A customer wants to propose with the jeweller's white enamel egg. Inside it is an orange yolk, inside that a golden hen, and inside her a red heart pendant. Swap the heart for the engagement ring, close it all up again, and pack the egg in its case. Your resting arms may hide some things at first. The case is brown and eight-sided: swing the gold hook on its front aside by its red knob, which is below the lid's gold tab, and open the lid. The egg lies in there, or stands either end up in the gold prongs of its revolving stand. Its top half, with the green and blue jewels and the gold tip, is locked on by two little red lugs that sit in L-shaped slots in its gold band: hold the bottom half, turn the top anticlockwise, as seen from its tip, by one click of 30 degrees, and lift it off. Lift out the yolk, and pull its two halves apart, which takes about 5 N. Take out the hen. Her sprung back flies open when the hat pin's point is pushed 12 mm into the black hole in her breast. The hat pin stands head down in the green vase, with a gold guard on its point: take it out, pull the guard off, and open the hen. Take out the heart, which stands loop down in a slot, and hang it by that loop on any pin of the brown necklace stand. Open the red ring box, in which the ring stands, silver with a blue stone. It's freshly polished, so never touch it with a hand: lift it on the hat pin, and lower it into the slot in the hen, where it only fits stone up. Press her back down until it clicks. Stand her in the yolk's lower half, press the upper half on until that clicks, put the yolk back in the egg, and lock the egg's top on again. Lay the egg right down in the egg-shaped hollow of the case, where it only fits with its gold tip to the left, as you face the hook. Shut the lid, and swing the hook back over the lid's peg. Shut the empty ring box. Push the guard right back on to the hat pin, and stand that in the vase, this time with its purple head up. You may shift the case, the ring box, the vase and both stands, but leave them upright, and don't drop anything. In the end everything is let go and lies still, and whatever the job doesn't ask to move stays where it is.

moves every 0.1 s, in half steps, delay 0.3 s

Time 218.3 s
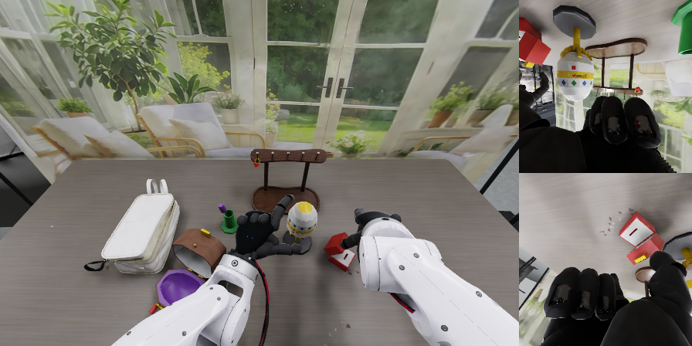C543 R563627324484598513435500424072e589583219 L514619329571558539497447585091e422588233

Re483512492 L494494497524508529500
L492496497522508529500
L492494497522510527500
L492496497524510527500
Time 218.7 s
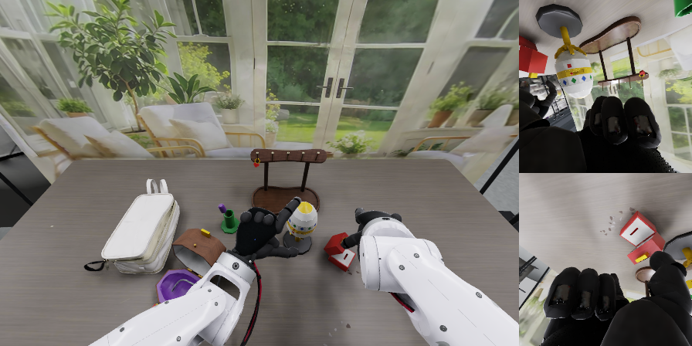C543 R563627324484598513435500424072e589584218 L513617329562565545514435574091e417585237

L494498499524510529500
L494500499522510529500
Re487508494 L492500499522510529500
Re487510494 L494500499524510527500
